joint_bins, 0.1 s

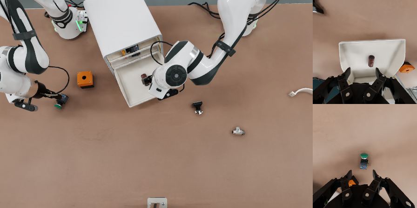R joints 5 12 -5 -130 8 131 12, 478 -510 105, -19 6 -98, -29 -96 0, 74. L joints -28 37 -20 -87 -16 112 -58, 408 3 161, -44 -22 -87, 37 -93 5, 85. Camera 865 30 1038, -34 -2 -94, 0 100 -2

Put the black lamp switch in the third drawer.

128 128 128 128 128 128 128 211 130 123 130 118 130 135 133 242
